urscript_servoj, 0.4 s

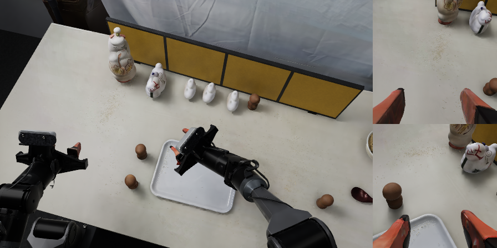R joints 38 106 -55 -61 -25 39, 328 60 136, 40 76 -52, 91 -40 12, 57. L joints 7 35 -31 0 44 0, 199 330 228, 74 14 -66, 17 -99 -2, 57. Camera -8 -48 985, 42 11 -90, 26 -97 0
servoj([0.6591, 1.8451, -0.9619, -1.0630, -0.4399, 0.6735]) # right
rq_move(110) # right
servoj([0.1285, 0.6107, -0.5425, -0.0082, 0.7643, 0.0085]) # left
rq_move(110) # left

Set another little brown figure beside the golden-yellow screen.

servoj([0.7587, 1.9475, -0.9696, -1.3713, -0.7276, 0.7830]) # right
rq_move(108) # right
rq_move(108) # left
